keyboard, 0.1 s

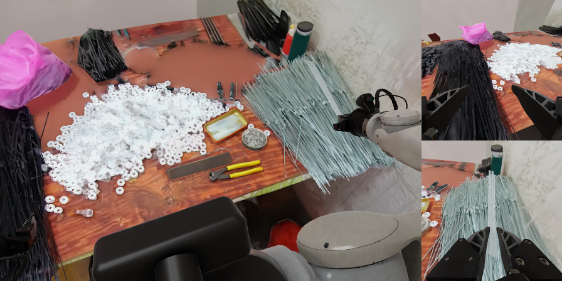R 434 726 595, -10 67 74, 97 -9 22, 16. L -415 690 246, -9 58 81, 99 2 10, 82. Camera 846, 3 82 57, 100 -4 0

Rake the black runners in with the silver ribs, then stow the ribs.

R> d2 f9 s2 x16
